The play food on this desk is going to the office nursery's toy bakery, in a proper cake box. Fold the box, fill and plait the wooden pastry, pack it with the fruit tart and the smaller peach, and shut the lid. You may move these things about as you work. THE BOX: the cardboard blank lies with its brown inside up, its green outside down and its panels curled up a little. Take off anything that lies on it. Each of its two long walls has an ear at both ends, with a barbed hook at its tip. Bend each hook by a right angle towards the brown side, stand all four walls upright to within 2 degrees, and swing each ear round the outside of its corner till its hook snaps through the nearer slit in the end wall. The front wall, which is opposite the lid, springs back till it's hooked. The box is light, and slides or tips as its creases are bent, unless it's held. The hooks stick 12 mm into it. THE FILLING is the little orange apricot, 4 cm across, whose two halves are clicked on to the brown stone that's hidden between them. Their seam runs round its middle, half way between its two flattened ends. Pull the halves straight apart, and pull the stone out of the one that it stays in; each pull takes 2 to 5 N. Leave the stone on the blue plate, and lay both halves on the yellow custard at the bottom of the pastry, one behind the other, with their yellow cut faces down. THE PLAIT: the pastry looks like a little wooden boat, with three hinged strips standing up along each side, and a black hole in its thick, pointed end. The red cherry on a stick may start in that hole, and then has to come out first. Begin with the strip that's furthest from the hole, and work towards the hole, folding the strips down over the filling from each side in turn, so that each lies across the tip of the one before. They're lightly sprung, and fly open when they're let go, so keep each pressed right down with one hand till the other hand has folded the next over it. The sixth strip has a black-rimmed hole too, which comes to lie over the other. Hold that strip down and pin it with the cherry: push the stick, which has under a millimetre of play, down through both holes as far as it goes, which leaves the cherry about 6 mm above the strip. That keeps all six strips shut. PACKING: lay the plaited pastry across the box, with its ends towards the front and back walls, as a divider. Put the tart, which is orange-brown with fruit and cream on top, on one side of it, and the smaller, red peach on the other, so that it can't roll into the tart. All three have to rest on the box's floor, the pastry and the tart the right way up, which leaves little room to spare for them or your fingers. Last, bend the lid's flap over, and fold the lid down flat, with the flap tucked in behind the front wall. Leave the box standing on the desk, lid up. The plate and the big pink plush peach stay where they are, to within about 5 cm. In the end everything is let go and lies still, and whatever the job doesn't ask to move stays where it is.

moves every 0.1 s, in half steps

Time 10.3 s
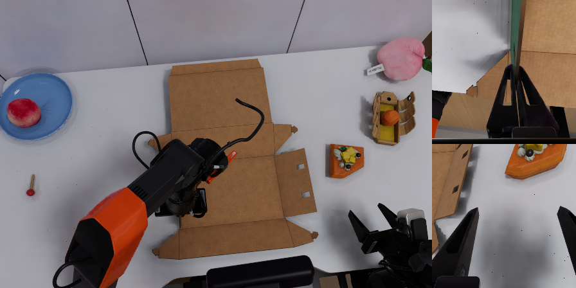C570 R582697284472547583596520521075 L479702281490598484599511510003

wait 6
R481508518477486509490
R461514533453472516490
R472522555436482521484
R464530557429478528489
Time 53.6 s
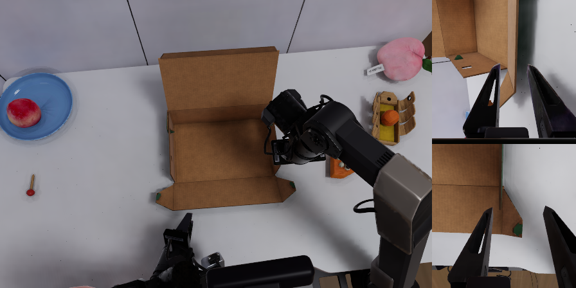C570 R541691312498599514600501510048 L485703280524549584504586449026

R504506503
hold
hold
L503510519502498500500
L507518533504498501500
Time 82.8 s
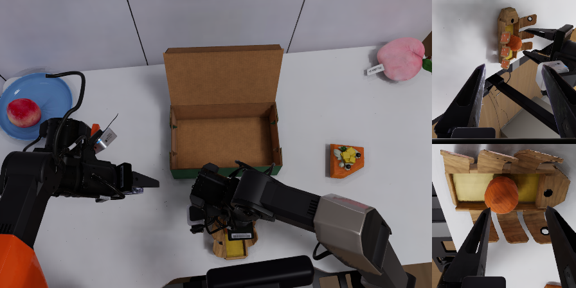C570 R509701277490600498492501600052 L467674290570571507570429507055

R506490460
R504494484
hold
hold
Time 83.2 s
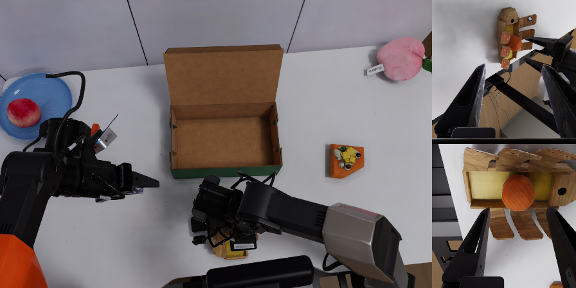C570 R510700274489599499491500600053 L467674290570571507570429507055

hold
R501514504501500492500
R503526505502500484500
R502524502500500486500
R498526500499500490500
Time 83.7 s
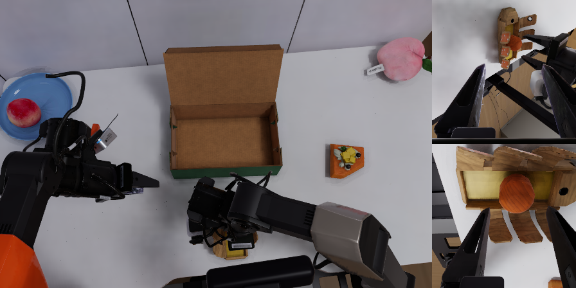C570 R510703275496600500491500600053 L467674290570571507570429507055

R498524500
R500522498
R502514498
R502512500499500496500
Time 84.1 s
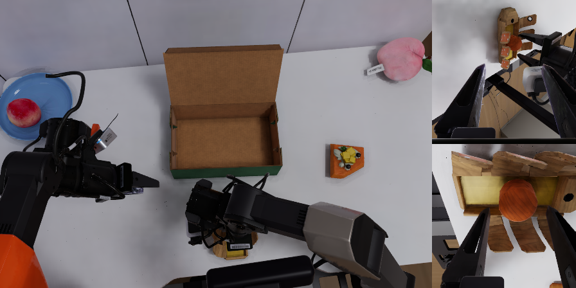C570 R510706274498600500491500600053 L467674290570571507570429507055

R500512500
R500518500
R500518500501500496500
R500512500
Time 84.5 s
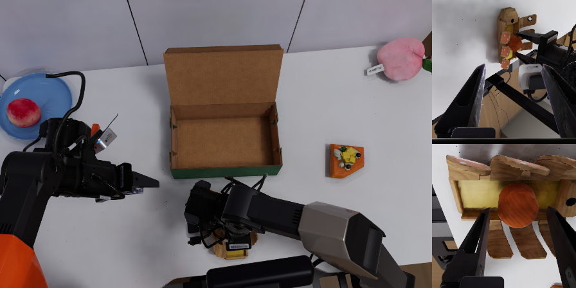C570 R510708274499600500491500600053 L467674290570571507570429507055

R500506500500500498492
R500504500500500498492
R500502500500500500484
R500502500500500500484
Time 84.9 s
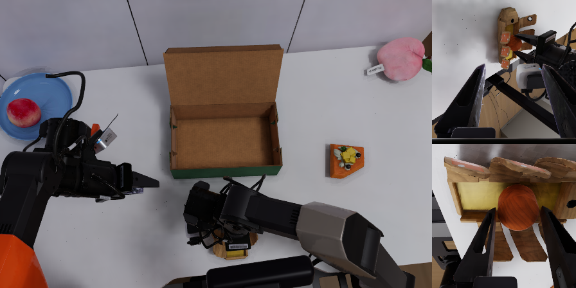C570 R510709275500600500491500600039 L467674290570571507570429507055

R500500500500500500484
R500500500500500500484
R500500500500500500492
R500500500500500500492
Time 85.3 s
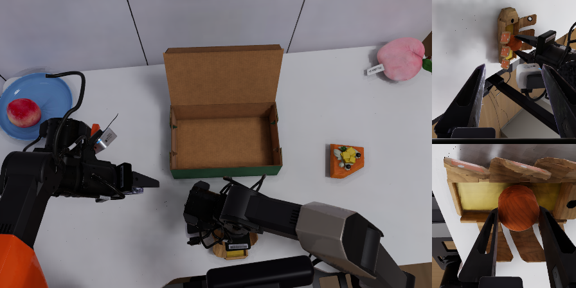C570 R510709275500600500491500600037 L467674290570571507570429507055

R500500500500500500492
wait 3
R500480500 L530504504509486477500
R500460500 L561508509519472454500
R496438499499500508490 L577512495519480440500
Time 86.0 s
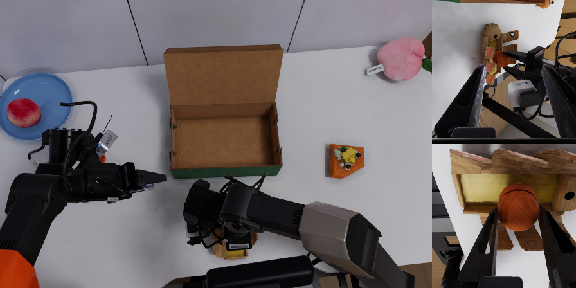C570 R510705274500600500491500600037 L473674293579557520557418509055

R494426499497500518490 L588514492518488428500
R496440512492512539490 L600518494513504419500
R497456524490526557490 L613520490511520409500
R511462536489532563490 L612518481506532412500
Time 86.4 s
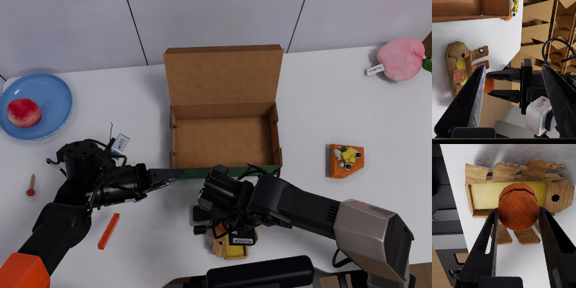C570 R507697276473596494500506600037 L482675298591532527533406503055

R515456534489530567490 L609518471504542418500
R515456536490526569490 L591514458502540432500
R517458537494522570490 L572512450502538446500
R517460539496518570490 L554510443500534458500
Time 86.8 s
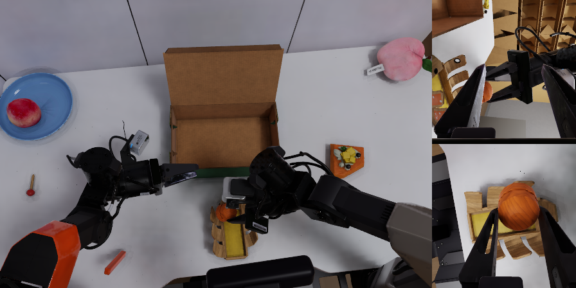C570 R506690282430572494509517598037 L491676299597510520510401500055

R517462537498514568490 L540510447500526472500
R516466541504506569490 L524510457499520482500
R514470540509502568490 L512512473499510494500
R514472544515496565490 L505510493
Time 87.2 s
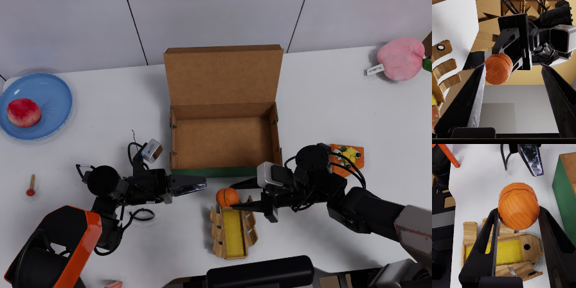C570 R507681288405531497502516599037 L495677294599500510500400500055

R512476546521490566490 L502502498
R510486542523488552490
R511496538522488542490
R508510529513494522490
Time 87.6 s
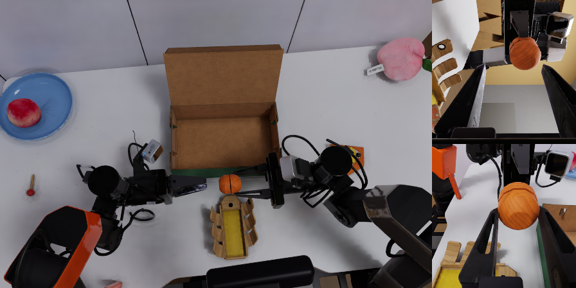C570 R508675293400500490490500600037 L495677293599500510500400500055

R503524521
R501516508
R502502502
hold
